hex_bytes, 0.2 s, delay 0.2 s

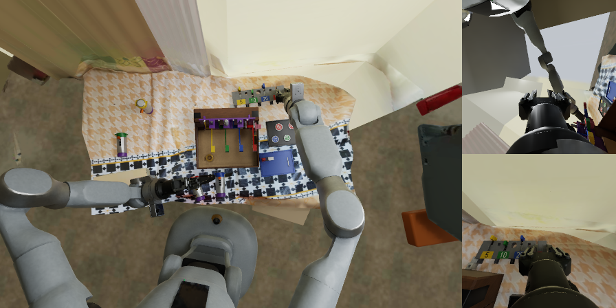R 212 1060 389, -8 80 59, 99 0 14, 30. L -68 788 7, 87 -46 17, 46 89 1, 37. Camera 1082, 0 99 11, 100 0 0

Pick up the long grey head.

88480476A7DC7F3840FFF800800800800800800A3E
